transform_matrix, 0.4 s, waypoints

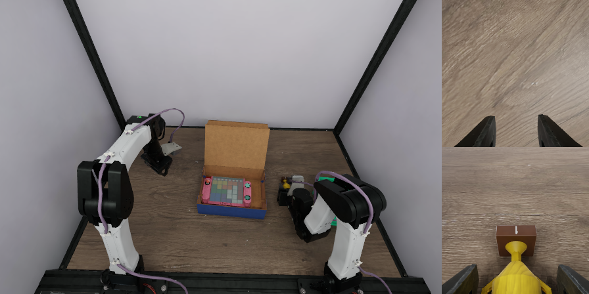R 375 -236 23, 93 0 -36, 0 -100 1, 53. L 363 273 128, 4 -5 -100, -62 -78 1, 28. Camera -130 48 804, 68 0 -73, 2 -100 1
right matrix: 0.356 0.000 0.934 0.375 0.008 -1.000 -0.003 -0.236 0.934 0.008 -0.356 0.023; gripper: 0.053
left matrix: 0.784 -0.620 0.041 0.363 -0.618 -0.785 -0.050 0.273 0.063 0.014 -0.998 0.128; gripper: 0.028

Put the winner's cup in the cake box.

right matrix: 0.363 0.006 0.932 0.374 0.008 -1.000 0.003 -0.236 0.932 0.006 -0.363 0.023; gripper: 0.041
left matrix: 0.784 -0.619 0.040 0.362 -0.617 -0.785 -0.049 0.273 0.062 0.013 -0.998 0.128
